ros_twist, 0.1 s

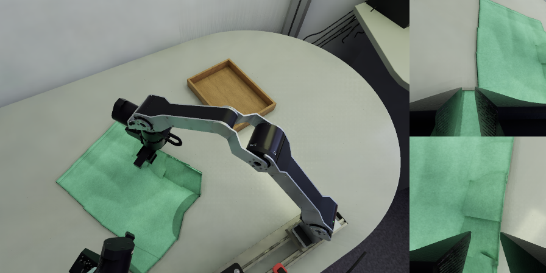R 412 -20 68, 17 7 -98, 53 -85 3, 38. L 214 196 54, 56 5 -83, 45 -86 25, 17. Camera 50 14 733, 43 -25 -87, -50 -86 0

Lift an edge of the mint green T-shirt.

right_twist: {linear: {x: 0.000, y: 0.000, z: 0.000}, angular: {x: 0.00, y: 0.00, z: 0.00}}
right_gripper: {position: 0.039}
left_twist: {linear: {x: -0.006, y: -0.004, z: -0.016}, angular: {x: 0.05, y: 0.05, z: 0.00}}
left_gripper: {position: 0.016}
